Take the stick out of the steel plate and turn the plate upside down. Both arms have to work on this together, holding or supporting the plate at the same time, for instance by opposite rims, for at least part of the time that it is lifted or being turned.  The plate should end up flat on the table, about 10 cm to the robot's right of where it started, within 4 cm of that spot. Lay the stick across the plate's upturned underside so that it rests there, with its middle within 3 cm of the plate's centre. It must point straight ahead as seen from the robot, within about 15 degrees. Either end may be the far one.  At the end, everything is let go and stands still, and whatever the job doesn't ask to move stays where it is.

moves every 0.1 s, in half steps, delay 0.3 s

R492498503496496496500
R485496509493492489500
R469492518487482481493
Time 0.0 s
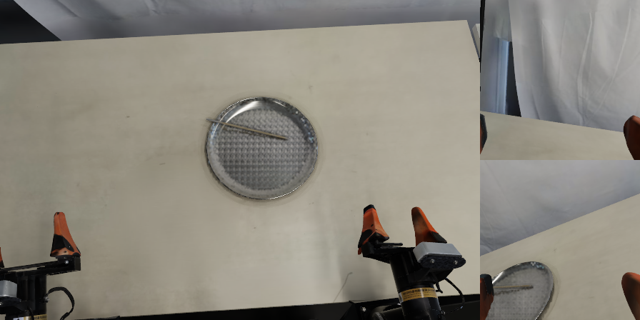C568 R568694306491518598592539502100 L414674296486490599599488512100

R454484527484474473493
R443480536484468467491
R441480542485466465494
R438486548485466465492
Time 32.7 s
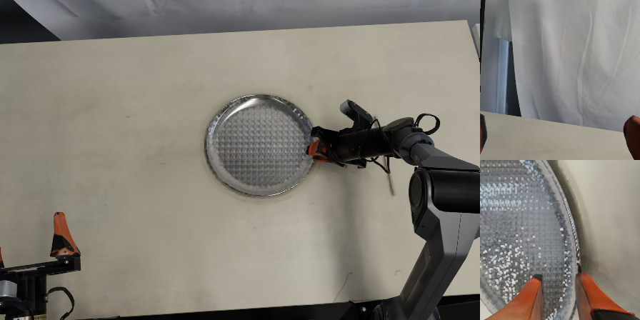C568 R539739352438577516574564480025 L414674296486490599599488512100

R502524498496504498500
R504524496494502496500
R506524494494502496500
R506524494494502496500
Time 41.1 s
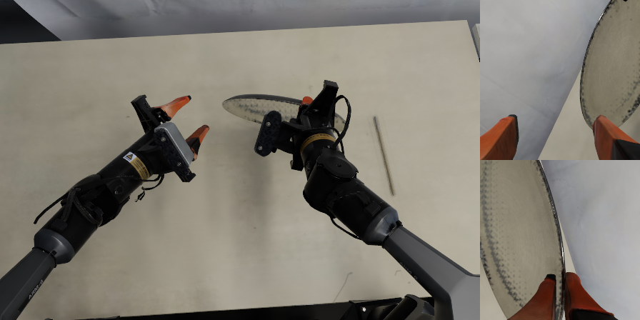C568 R526678349497555584524419554006 L482675344559527576544568441053

R486458499516490503494 L526500502502508500500
R486458499516490501494 L528502504502508500500
R484456499516490499494 L528504504504508502500
R486458497514492501494 L522500502504508500500
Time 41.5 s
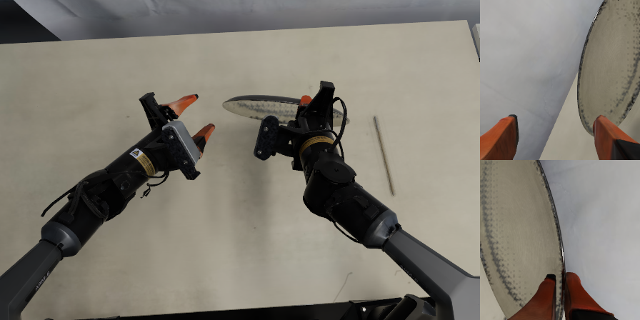C568 R526677349496553585520417552006 L484676345560528575543568440053

R488460497514494505494 L516496499502506498500
R492462497512494507494 L514494499
R492462499512496507494 L512494499
R490460499510496507494 L512494499
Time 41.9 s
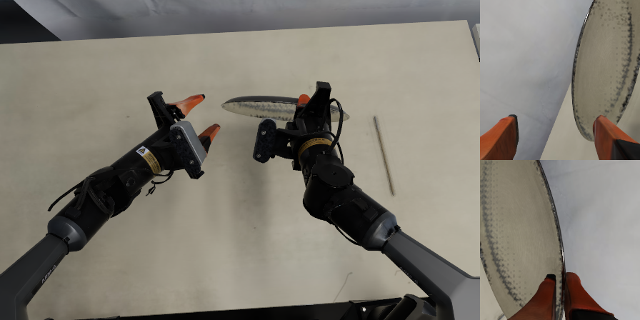C568 R525677349495551586516415551006 L486677345562528573539570440053

R492466499510496505494 L510494499
R494474502506498504494 L508494499
R496484502 L506496498
R498492502 L504500498
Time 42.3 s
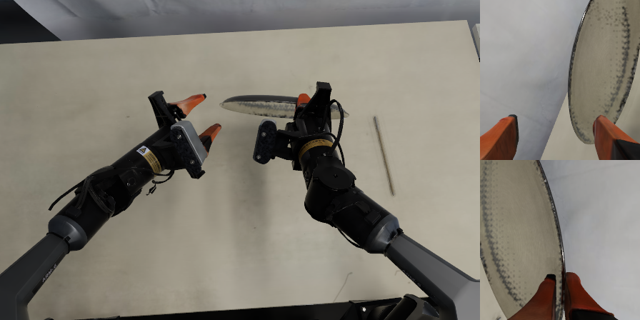C568 R524674349493548588517414548006 L487677345563527573540570440053

hold
hold
hold
hold
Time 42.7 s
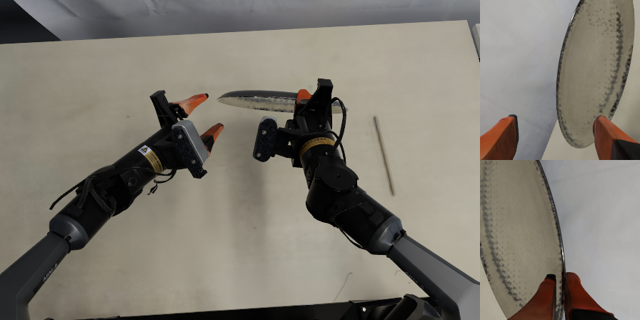C568 R524672349492547588517414547006 L488677345563527573540569440053

L509504511
L520506522498500502500
L532510532498500502490
L533510537496498502490
L527514536496496502494
L520514534498496502494
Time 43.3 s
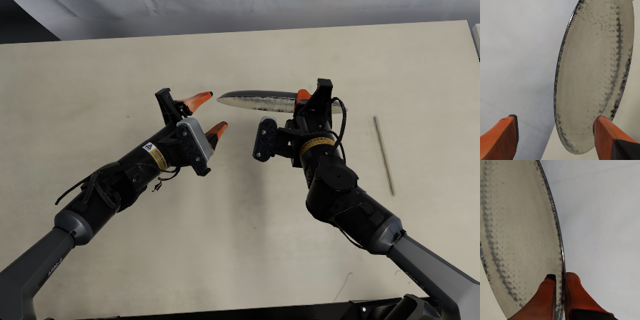C568 R524672349492547588517414548006 L491677348564527572539569439048

L514512527498496502494
L510510523
L507508517
L505508514500498502495
